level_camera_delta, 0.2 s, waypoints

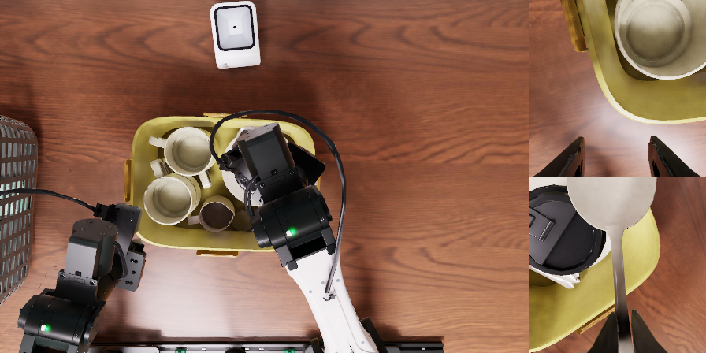R 49 775 -37, 7 97 21, 54 -22 81, 9. L -227 814 -169, 6 98 20, 96 0 -27, 37. Camera 1018, 1 100 -7, 100 -1 0

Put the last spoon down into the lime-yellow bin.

R489499406482441481491 L501500499500501500501
